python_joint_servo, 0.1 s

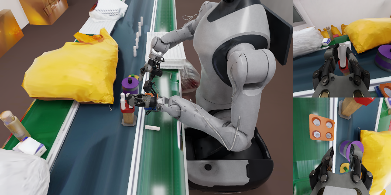R joints -75 -39 58 -121 -78 -42 39, 365 -118 143, 39 53 -76, 89 -1 45, 50. L joints 87 -69 -47 -102 87 35 6, 444 83 210, 98 -19 6, -18 -96 -20, 20. Camera 357 755 919, 0 -69 -73, -100 1 0
right.servo_j([-1.303, -0.684, 1.014, -2.120, -1.353, -0.725, 0.686])
right.gripper.move(0.050)
left.servo_j([1.511, -1.196, -0.814, -1.779, 1.512, 0.611, 0.102])
left.gripper.move(0.020)

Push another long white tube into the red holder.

right.gripper.move(0.049)
left.servo_j([1.543, -1.231, -0.847, -1.704, 1.411, 0.579, 0.305])
left.gripper.move(0.000)
